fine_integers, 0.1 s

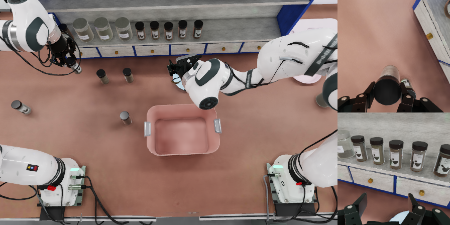R 501 -18 183, 85 29 -45, 32 -95 -1, 72. L 484 479 205, 0 -2 -100, 88 -48 1, 45. Camera -88 27 1045, 35 0 -94, -1 -100 -1
50086,-1798,18315,-25020,-4032,-15402,7167,48368,47920,20482,26806,15984,-103,4457

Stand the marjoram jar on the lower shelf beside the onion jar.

47999,-1465,19107,-25194,-3874,-15601,7187,47737,44541,21307,27557,15011,42,434
